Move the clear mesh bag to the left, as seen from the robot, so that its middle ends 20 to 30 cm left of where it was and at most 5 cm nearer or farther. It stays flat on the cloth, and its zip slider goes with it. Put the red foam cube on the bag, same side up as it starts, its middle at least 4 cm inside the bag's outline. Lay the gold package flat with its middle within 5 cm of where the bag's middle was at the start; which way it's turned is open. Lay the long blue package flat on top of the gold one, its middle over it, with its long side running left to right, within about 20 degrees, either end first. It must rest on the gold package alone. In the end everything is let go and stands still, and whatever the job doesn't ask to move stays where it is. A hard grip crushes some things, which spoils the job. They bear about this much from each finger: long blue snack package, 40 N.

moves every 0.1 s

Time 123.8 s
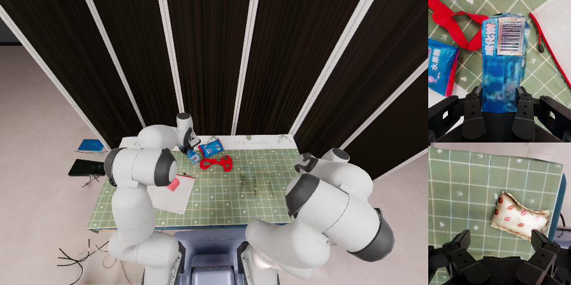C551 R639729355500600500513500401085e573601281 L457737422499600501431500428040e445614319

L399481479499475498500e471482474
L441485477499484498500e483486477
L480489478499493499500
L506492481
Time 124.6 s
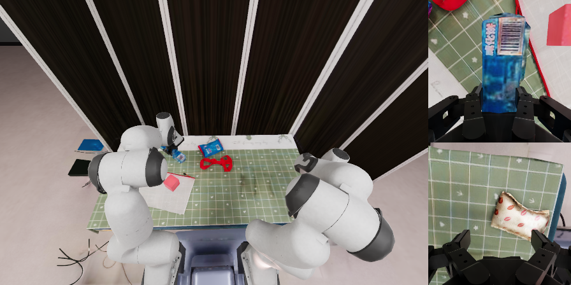C551 R639729355500600500513500401085e573601281 L437734418499600501443500418040e440611315

L501494489
L500495493
L500498497
hold
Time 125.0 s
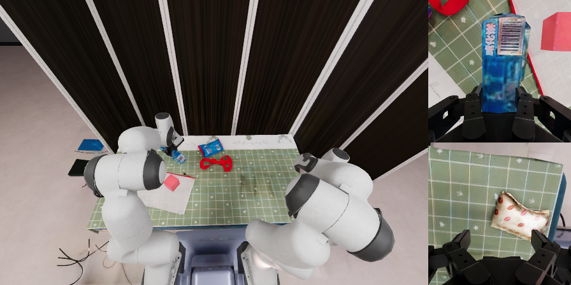C551 R639729355500600500513500401085e573601281 L437732415500600500444500417040e439610312

L500502502
L500503503
L500502503
L500502503
L500502503
L500502503
L500502503
L500502503
R503512492500505500490 L500502503
R506524484500511500490 L499502503
R506527483500511500490 L499502504
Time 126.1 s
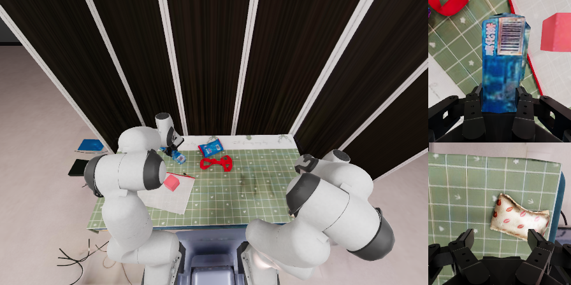C551 R640731353500600500508500400075e574602282 L437733415500600500444500417040e440610312

R506535477500513500500 L499501504
R506538475500514500500 L499500503
R503532479500512500500 L499500502
R503533478500513501500
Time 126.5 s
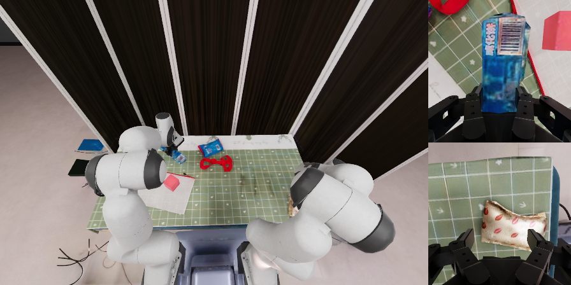C551 R643741347501600499495499400075e578603286 L437733416500600500444500417040e440610313

R504535477500515501500
R503529481501513501500
R502534483501512501500
R501537485501511501500
